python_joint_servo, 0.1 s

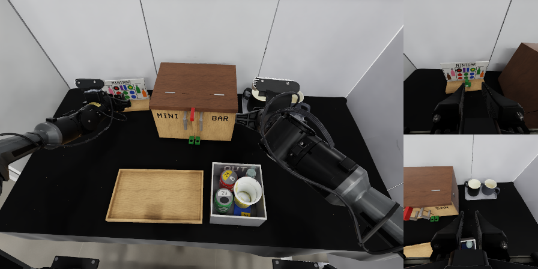R joints 37 79 -68 -43 55 60, 353 -199 249, 76 -13 -64, -14 -99 4, 24. L joints -10 103 -63 -25 -11 17, 519 251 139, 89 -5 -45, -2 -100 7, 34. Camera 21 -49 638, 57 1 -82, 2 -100 0
right.servo_j([0.640, 1.385, -1.191, -0.757, 0.962, 1.050])
right.gripper.move(0.024)
left.servo_j([-0.175, 1.791, -1.106, -0.428, -0.196, 0.291])
left.gripper.move(0.034)

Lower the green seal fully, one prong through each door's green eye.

right.servo_j([0.528, 1.312, -1.134, -0.626, 0.908, 0.879])
left.servo_j([-0.199, 1.898, -1.133, -0.497, -0.368, 0.338])
left.gripper.move(0.035)
